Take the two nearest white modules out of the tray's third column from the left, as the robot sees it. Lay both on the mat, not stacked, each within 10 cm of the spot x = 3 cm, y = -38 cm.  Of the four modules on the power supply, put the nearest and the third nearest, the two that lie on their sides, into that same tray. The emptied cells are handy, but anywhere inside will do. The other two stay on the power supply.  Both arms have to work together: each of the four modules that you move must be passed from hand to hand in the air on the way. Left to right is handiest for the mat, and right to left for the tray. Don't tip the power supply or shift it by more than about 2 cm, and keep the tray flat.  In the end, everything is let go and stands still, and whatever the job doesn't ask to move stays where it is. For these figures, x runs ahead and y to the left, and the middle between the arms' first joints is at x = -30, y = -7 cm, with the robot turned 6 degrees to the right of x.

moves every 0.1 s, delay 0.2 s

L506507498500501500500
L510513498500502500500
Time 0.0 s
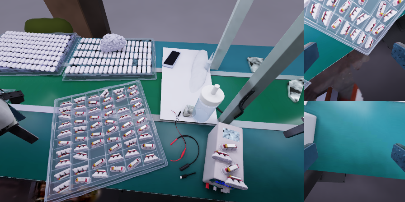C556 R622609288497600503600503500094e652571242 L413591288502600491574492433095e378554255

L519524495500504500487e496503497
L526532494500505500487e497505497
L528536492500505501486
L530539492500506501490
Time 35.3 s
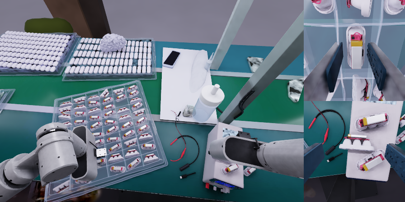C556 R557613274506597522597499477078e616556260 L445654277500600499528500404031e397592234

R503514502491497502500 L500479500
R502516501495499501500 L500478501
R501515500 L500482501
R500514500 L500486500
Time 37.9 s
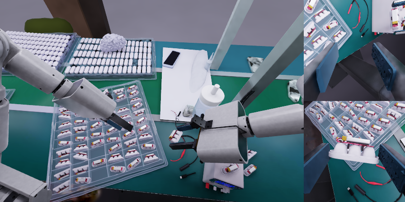C556 R517606286430570514537519591061e633569251 L482597291561578486573438471044e421577252

R474500506517488511490 L523511498496497498500
R482499503512493508490 L515513498
R491499501506496504490 L507508499
R498500500 L501502499e494501500
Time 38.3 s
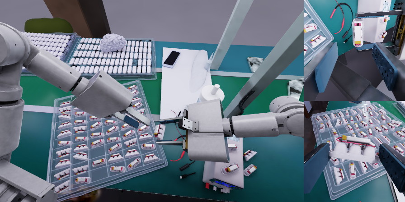C556 R506607290416552515513493599061e631578244 L495596292568572485570430483044e424577252

Le493500500
hold
hold
hold
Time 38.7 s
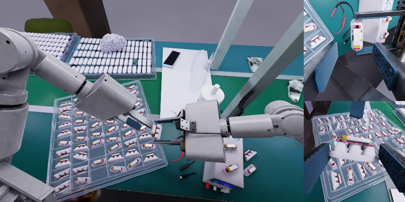C556 R504606290414549515511491599061e630580243 L495598291568572484570431484044e424578251

L508506501500499499494
L516512501500498498494
L518515499500498498495
L517516498e496506495
L515515498e492503498
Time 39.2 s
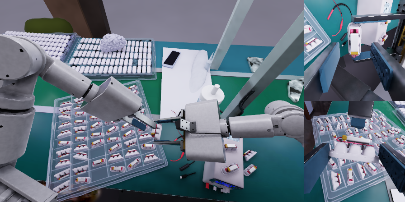C556 R504606290414549515511491599061e630580243 L500601292569570486569429485038e425580250

L513514498
L508508498500500500471
L502502499500500500471
L500500500500500500483e492498503
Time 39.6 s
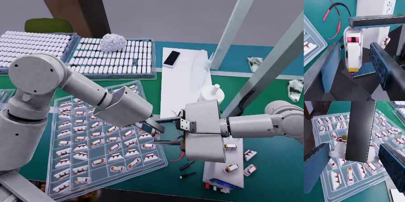C556 R504606290414549515511491599061e630580243 L506607291570570486569429485031e425582248

L500500500500500500486e492498503
L500500500500500500486
L500500500500500500486
hold
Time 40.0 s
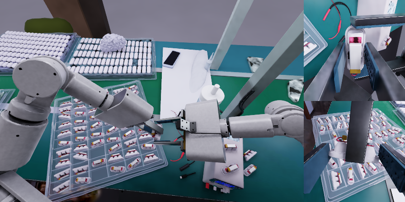C556 R504607290414550514511491599061e630580243 L506608290570570486569429486022e423582248

R500500500500500500518
R500500500500500500518
R500500500500500500512
Le496499502
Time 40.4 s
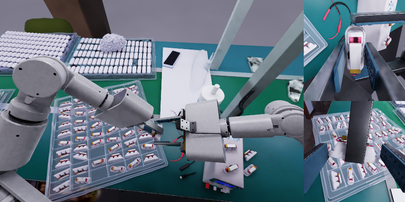C556 R504607290414550514511491599072e630580243 L506608290570570486569429486022e423582248

R508496498 L492493502e489495505
R516492497 L483487503501501501490
R525487497 L470500494508508507490
R532483497 L460514486513515512490
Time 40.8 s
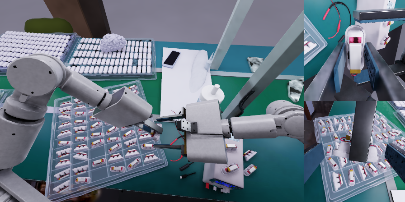C556 R505604289414549514511490599078e632579243 L504605290570570486569429485022e420581249

R528486497 L456524482514519514490
R521490498 L455530480515522516490
R511495499 L455532479513523517490
R502499500 L455532478512524517490
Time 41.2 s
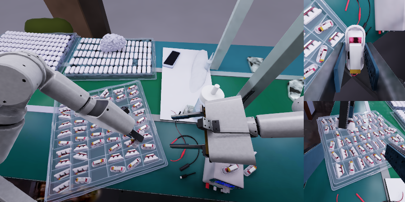C556 R517598287414549514511490599078e642576242 L487611285553584486572447455022e411580250

L455532478510525516490
L454532479508525516490
L454531479507525517490
L455531478505526517490
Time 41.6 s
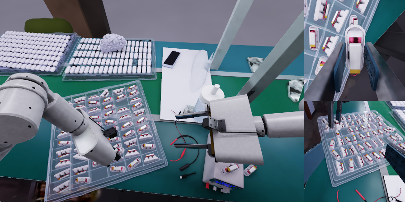C556 R519598288414549514511490599078e644576242 L468625276525596487557475422022e402580248

L465535484505520513490
L474540489506514508490
L487540493506507503490e495527468
L496538497507501499490e501531463
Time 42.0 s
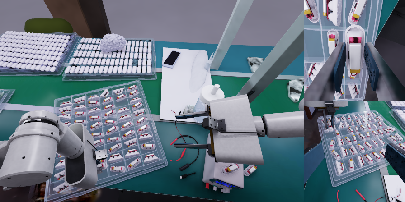C556 R519598288414549514511490599078e644576242 L451640268501600493531493405022e395583244

L500528498504500499490
L499521498
L500510501500500500514e509511488
L500501500500500500509e511512488
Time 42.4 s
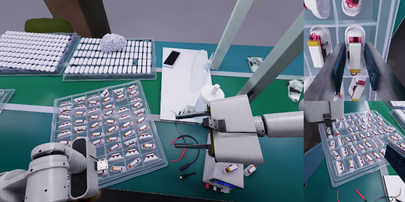C556 R519598288414549514511490599078e644576242 L449654267500600500528500404022e393591233

L501500499500500500505
hold
hold
hold
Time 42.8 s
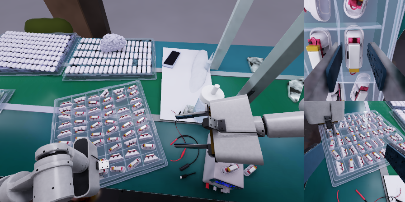C556 R519598288414549514511491599078e644576242 L449656267500600500527500404031e396594230

L500488500499500500500
L500477500
L500463500496500501509
L499453500492500503509e523487527
L500460501493500502510e521487524
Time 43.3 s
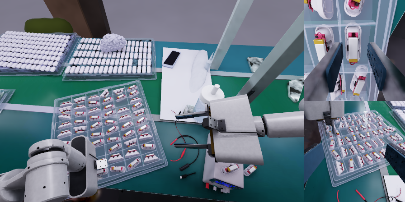C556 R519598288414549514511491599078e644576242 L448649266499600498527498404034e397593233

L502470500495500501507
L501485501
L500497500
hold
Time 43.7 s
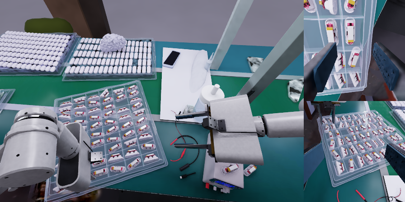C556 R519598288414549514511491599078e644576242 L448634267496599489527491404046e404588241

hold
hold
hold
hold
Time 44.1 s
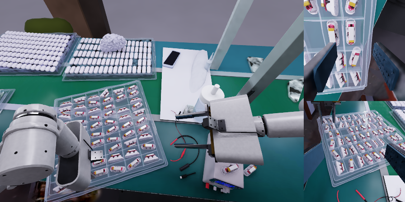C556 R519598288414549514511491599078e644576242 L449633267496599489527491404046e405587242

hold
hold
hold
hold
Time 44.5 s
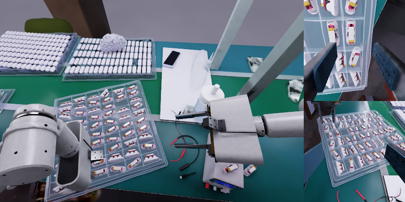C556 R519598288414549514511491599078e644576242 L449633267496599489527491404046e405587242

hold
hold
hold
hold
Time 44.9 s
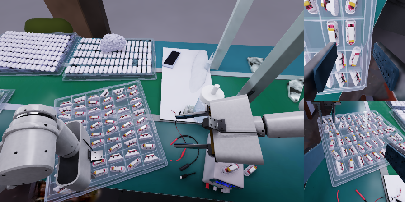C556 R519598288414549514511491599078e644576242 L449633267496599489527491404046e405587242

done
